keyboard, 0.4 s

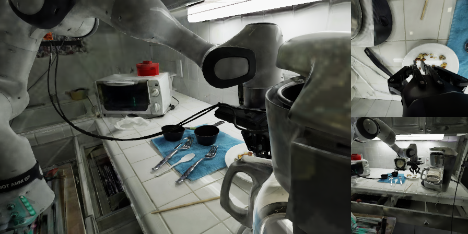R 211 330 456, 8 100 -6, -45 9 89, 22. Camera 374, -3 36 93, 100 7 0

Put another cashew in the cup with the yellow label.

-
